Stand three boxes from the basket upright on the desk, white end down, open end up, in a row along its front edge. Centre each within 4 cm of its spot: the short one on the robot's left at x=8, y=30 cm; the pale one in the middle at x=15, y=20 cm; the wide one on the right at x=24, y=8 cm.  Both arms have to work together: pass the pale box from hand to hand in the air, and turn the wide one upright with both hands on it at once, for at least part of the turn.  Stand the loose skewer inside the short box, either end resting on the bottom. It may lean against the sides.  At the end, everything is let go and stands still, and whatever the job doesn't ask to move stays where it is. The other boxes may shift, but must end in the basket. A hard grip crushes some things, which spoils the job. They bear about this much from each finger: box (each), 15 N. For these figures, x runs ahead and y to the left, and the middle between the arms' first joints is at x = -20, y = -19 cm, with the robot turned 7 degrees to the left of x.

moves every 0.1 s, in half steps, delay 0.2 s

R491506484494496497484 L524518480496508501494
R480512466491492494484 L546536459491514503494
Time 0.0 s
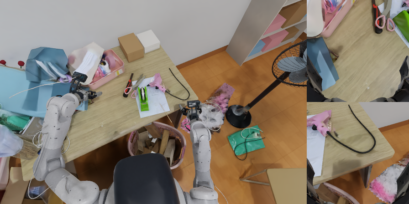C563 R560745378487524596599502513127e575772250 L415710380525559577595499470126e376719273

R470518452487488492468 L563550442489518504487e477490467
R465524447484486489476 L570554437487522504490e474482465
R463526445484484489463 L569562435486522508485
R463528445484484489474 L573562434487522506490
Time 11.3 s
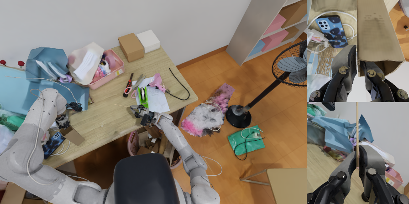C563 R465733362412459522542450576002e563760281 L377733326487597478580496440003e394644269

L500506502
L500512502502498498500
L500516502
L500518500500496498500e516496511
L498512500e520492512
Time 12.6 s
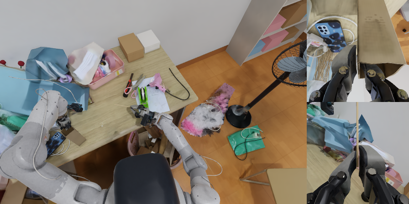C563 R466733362412458522542450575002e563760281 L377738326489597478581496442003e396644272

hold
hold
hold
L500500500502500500530
L500500500502500500530
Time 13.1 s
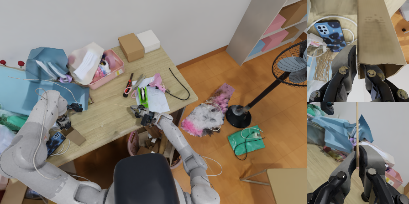C563 R466733362412458522542450575002e563760281 L377738327489597478581496442003e396644272

L500500500500500500519
hold
hold
hold
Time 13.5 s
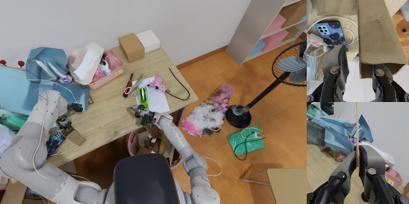C563 R466733362412458522542450575002e563760281 L377738327489597479581497442032e396644271

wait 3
L500474500
L502448500
L499436504
L501438504504500499500
L517448509514502492500
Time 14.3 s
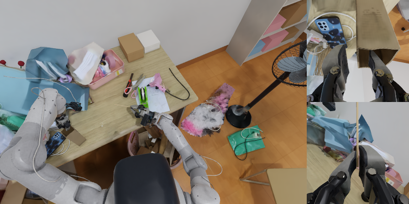C563 R466733362412458522542450575002e563760281 L378730327489597478581496442032e397642269

L534456514523504486500e502476454
L546462514528506481500e494480444
L546464514528506479500
L546466514528506479500
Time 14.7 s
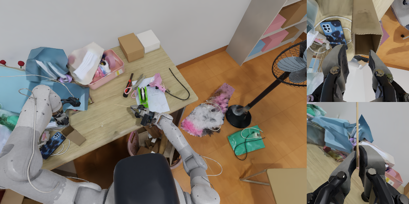C563 R466733362412458522542450575002e563760281 L384721329498600492579497439032e396639261

L546466514528506479500
L550464515528508479500
L550466515528508479500e449530444
L556466516529508477500e444542451
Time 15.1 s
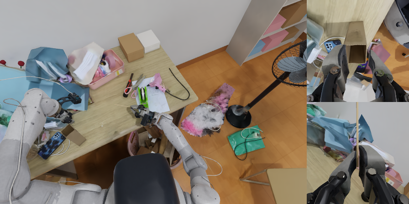C563 R466733362412458522542450575002e563760281 L394714333514598513575497434032e391639250

L566466518527512474500
L570466519527514476500
L570470519525514476500
L572472519523516476500e457550492
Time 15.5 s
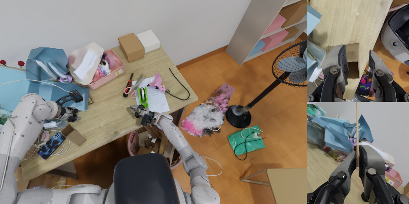C563 R466733362412458522542450575002e563760281 L407708337532590529570498429032e382646242

L574474519522518478500e455556502
L584472519521520475500
L584474519521522475500
L582482519518522477500
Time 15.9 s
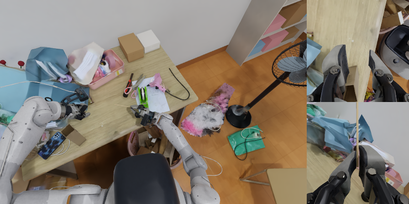C563 R466733362412458522542450575002e563760281 L422702341551577538561499421032e376654242

L582484517516520477500
L571486515516518480500e486530530
L557488510513516484500e489526528
L533492506506508491500
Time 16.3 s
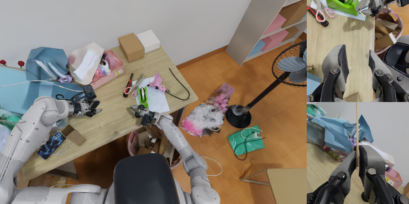C563 R466733362412458522542450575002e563760281 L438698345568563539549501413032e373659246

L510500502
hold
hold
hold
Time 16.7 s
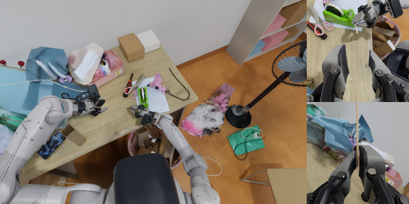C563 R466733362412458522542450575002e563760281 L442697345571559538546502411032e372661249

L513512506506506503500
L524524514511510506500
L530532514511512506500
L530532512511510506500
L521522508505506505500
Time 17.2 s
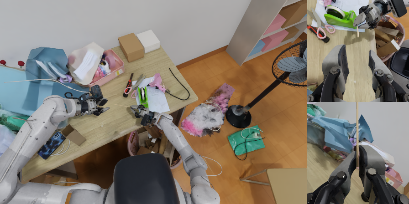C563 R466733362412458522542450575002e563760281 L446701348572559538540509409032e373660251

L519516506502504502494
L517514509502502500494e503502515
L515516507502502500495
L512510502
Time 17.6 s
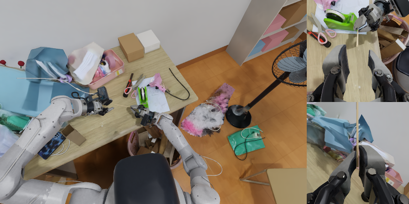C563 R466733362412458522542450575002e563760281 L450705350571559538537513408027e374660255

L510508502500500500492
L509508504500500502493
L509510504
L511510506
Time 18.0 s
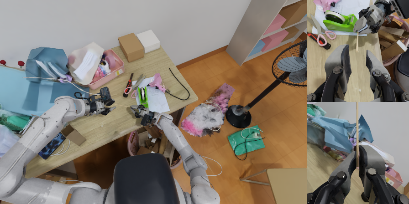C563 R466733362412458522542450575002e563760281 L452706351571559538537513408020e375660257

L511510506
L506506503500500500481
L502502502500500500481
L500502500500500500492
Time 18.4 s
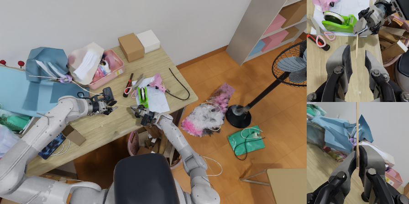C563 R466733362412458522542450575002e563760281 L454708352571559537537513408009e376659258

hold
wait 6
R500500502500500500524
R500500502500500500524
R498500500500500500517
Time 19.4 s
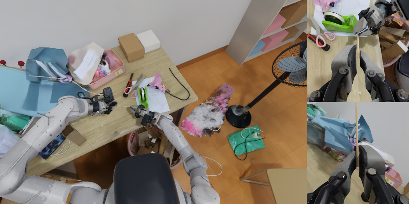C563 R466733362412458522542450575008e563760281 L454708352571559537537514408003e376659258

hold
hold
hold
hold
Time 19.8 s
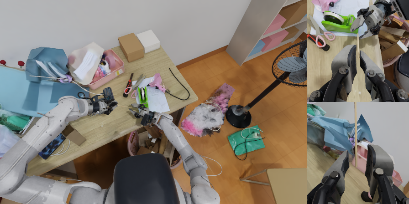C563 R466733362412458522542450575024e565760279 L454708352571559537537513408003e376659258

R530516491496502499500
R562532483494504497500
R574544485483510491500
R565540487472514487500
R556532482470516486507 L485490495498496502498
R554530481470516486507 L471482491493490505498
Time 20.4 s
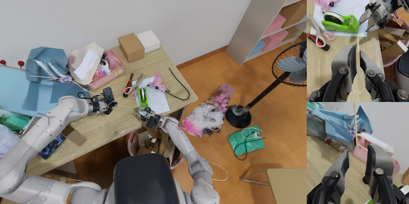C563 R478740360411467532545457579024e574764271 L454708352571559537537513408003e375659257

R552530481470516486507 L462470485491486506498
R554530483470516486500 L456466484488486508498
R552530483472516487505 L454464484488484508498
R551530485472516487500 L450464485488484510498
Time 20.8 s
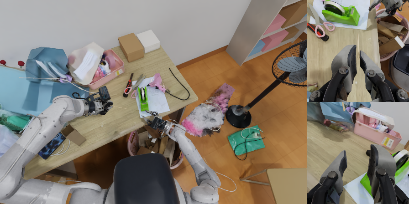C563 R488747357414486549551471581033e583766259 L446704348565566538544508411003e375658253

R551530485470516486505 L450464483488484508498
R553530485470516485500 L450464483488482508498e498496475
R551528485470516485506 L450468483488480508498e498498475
R551528485470516486500 L452468483491482506498
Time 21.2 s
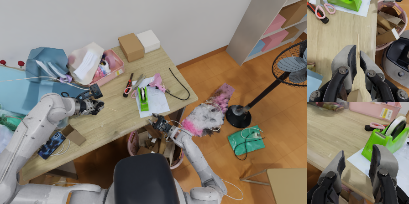C563 R499754354420507560558484580038e590765251 L435699344555574538555502416003e375655248

R551528485472516487505 L452472483491482506498
R551532485472516485500 L452474483491480506498
R548536480472518485505 L452476483491480506498
R547542476472518485500 L452478483493480507498
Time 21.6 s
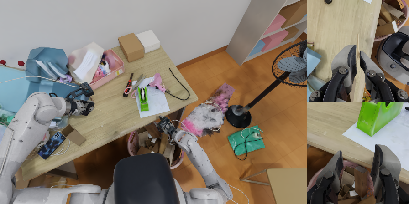C563 R509761351430530565567495574044e594764246 L425694340546580538566498425003e375654243

R541552467472520487507 L452482483493478507498
R539556464472522485506e501504474 L453482481493478505498
R532566455472522485510e495506469 L453486481493478505498
R529568454476522488508 L455488482493478505498e517478471
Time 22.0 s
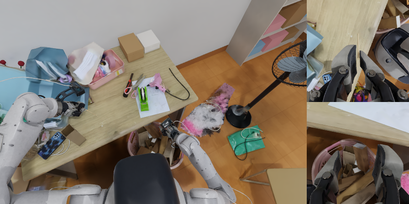C563 R519772345445551566578502563051e597763242 L415690337536585539577497436003e377652238

R520580443476522488512 L456492482495478503498e522472467
R519588438476524486508 L452494483495476505498
R512592433476524486511 L455496482495476505498
R510594433476524486508 L455494482495476503498
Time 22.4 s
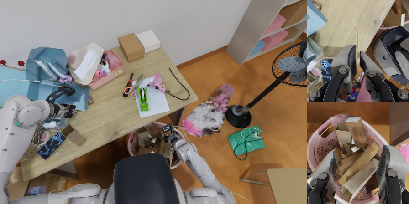C563 R525788336464567565588503547065e595764236 L406689333527588540586497450003e379649233

R504596430477524484512 L455496482495476503498e525476472
R504598432479524482508 L455496482495476505498e534468471
R496600430479522480506 L453496479495476505498
R494602430478522478500 L455496482495476503498
